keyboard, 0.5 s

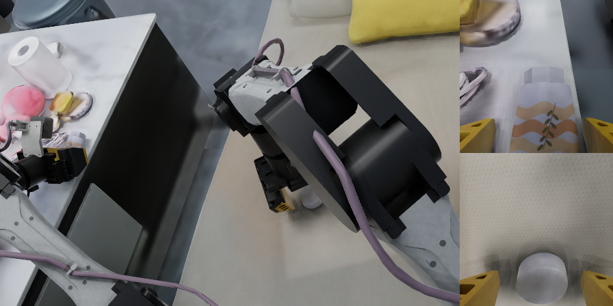R -175 697 458, 0 100 -2, 97 1 23, 59. L -678 706 695, 26 60 76, 95 -2 -31, 64. Camera 714, -32 73 60, 91 40 0

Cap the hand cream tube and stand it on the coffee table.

R> f1 L> x1
